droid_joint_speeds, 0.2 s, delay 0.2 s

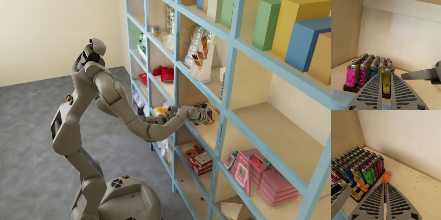R joints -23 -29 -33 -88 28 -46 16, 696 -50 46, 59 48 -65, 63 -78 -1, 2. L joints 53 -3 38 -75 -13 -18 41, 624 15 67, 98 9 -15, 13 -96 24, 22. Base. Camera -183 -1477 1269, 30 77 -56, 93 -37 0

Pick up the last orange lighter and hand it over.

[0.03, 0.06, -0.03, 0.08, -0.02, 0.03, -0.01, 0.97, -0.07, -0.04, 0.05, 0.10, 0.13, 0.12, 0.13, 0.91, 0.000, 0.000, 0.00]
